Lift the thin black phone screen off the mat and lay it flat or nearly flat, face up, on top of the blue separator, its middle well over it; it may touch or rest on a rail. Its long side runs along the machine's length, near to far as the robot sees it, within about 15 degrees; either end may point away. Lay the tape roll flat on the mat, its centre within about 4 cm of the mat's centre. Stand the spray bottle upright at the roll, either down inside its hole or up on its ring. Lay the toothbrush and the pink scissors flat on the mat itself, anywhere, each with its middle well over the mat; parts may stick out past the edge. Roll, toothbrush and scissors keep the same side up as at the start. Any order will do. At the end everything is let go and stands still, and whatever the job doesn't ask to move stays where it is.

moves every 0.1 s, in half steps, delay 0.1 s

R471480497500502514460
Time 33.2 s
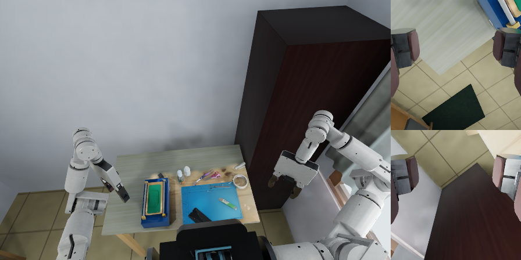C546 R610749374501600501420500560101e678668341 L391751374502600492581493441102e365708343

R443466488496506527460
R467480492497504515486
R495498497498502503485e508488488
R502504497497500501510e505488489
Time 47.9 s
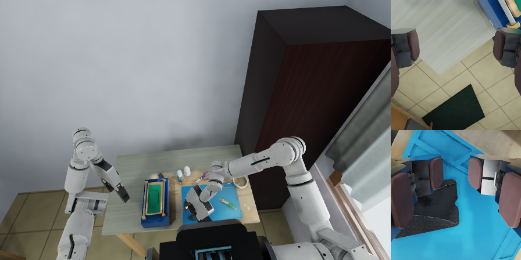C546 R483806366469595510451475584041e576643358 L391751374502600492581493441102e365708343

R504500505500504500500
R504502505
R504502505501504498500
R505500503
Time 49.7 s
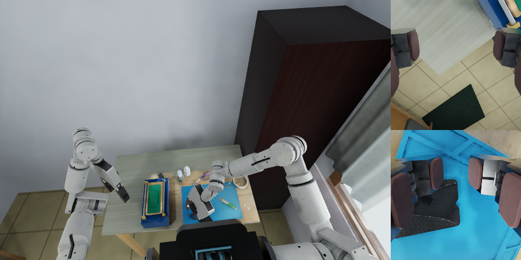C546 R486806369470595512458476588041e576641357 L391751374502600492581493441102e365708343

R502468489500504500500
R526458491500508500500
R546456493501518498500
R557456491500526500500
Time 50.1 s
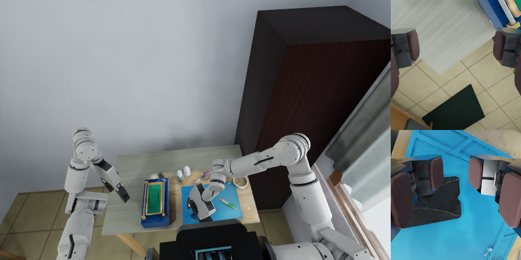C546 R489799367472595514463476590041e577635353 L391751374502600492581493441102e365708343

R563458489500524500500e530442467
R566458484501524498500e533446469
R536474490500514500500
R508492498
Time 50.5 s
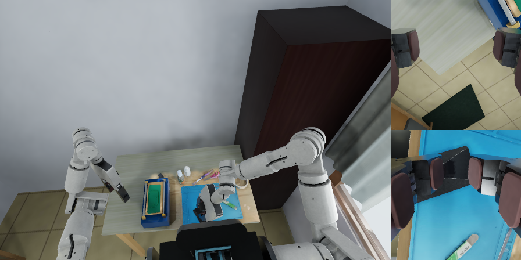C546 R501791364475595518479476595041e582623346 L391751374502600492581493441102e365708343

R500500500
hold
hold
Re498500499
R502502504498504499500e497502501
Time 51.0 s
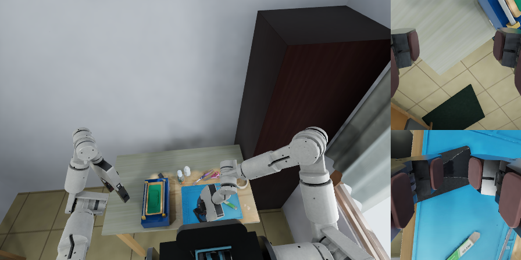C546 R502790363475595518480476595041e583622346 L391751374502600492581493441102e365708343

R504504505498510499500e496504502
R505506506497516498500e495506504
R505508506494520498500e495508504
R508510510494526501500e494508505
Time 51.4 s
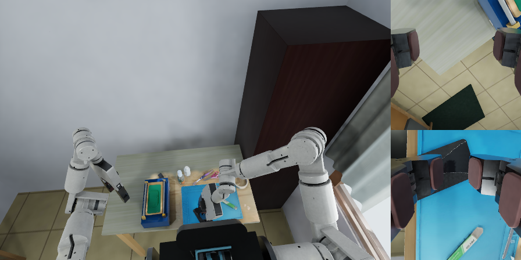C546 R503791365478596518491479597041e582623347 L391751374503600492581493441102e365708343

R512512511493530500500e494510505
R513512509492532497500e491512506
R512514511492536497500e488514507
R512514511491540499500e488516507
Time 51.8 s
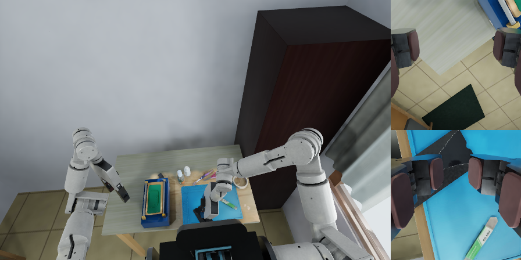C546 R506793367483597518512484598041e580625348 L391751374503600492581493441102e365708343

R515514510493544500500e490516508
R518516510492546497500e487518508
R517516507492548497500e484520509
R515516506492552497500e484520509
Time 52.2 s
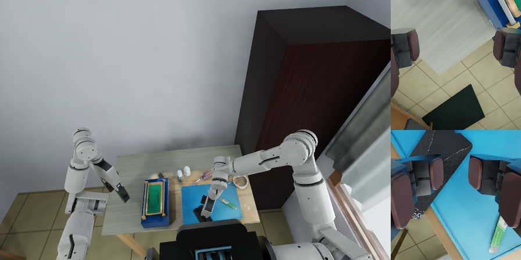C546 R509796369490598517545490589041e578629349 L391751374503600492581493441102e365708343

R517516504492552497500e484522509
R517516504492554497500e484522509
R519516501495556497500e484522509
R520514499496558495500e483524508
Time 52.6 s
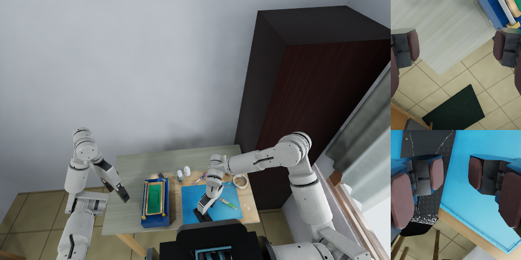C546 R514800371500599513581492558041e574634351 L391751374503600492581493441102e365708343

R517512497496556495500e483524508
R514512493496556495500e484522506
R516512491496556495500e484524506
R516510491497556493500e484524506
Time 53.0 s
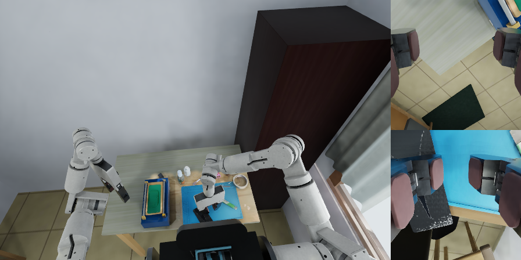C546 R517802370507599509597491524041e571638353 L391751374503600492581493441102e365708343

R515508488499556494500e485524504
R512508486499554494500e487522505
R513508485500554493500e485524504
R511506483501552491500e483524503
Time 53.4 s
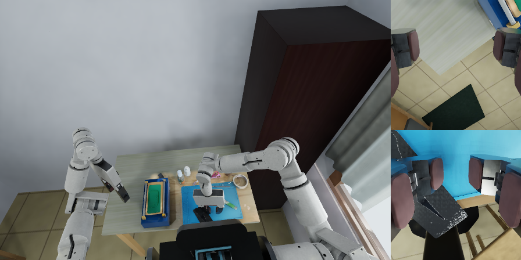C546 R521804367515599503597486481041e569643354 L391751374503600492581493441102e365708343

R508504481500550493500e486522503
R508504481500548493500e489520502
R510502482501544491500e487520501
R505500482503542492500e487520501
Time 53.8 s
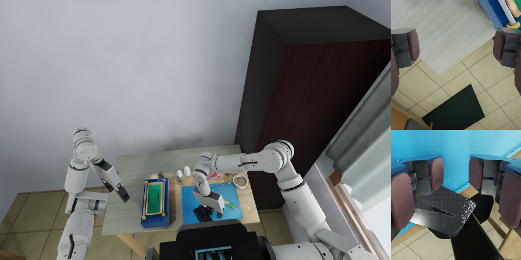C546 R524804363522597496579480443041e565648355 L391751374503600492581493441102e365708343

R505500482503540492500e489518502
R505500482503536492500e490518500
R503500485503532492500e490516500
R501500484502528494500e490514500
